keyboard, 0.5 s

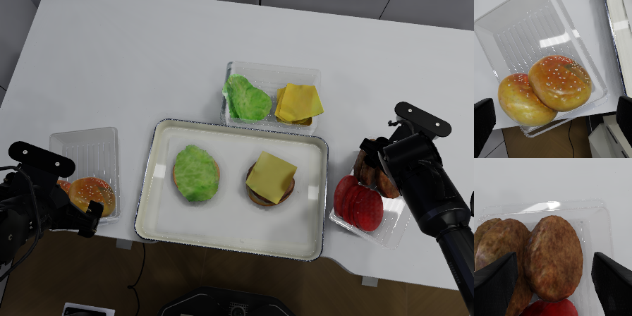R 297 661 198, 34 91 24, 80 -14 -59, 61. L -283 602 125, -4 93 38, 93 17 -32, 99. Camera 755, 0 95 31, 100 0 0

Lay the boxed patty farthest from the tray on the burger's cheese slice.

R> s10 i7 e15 j8 z17
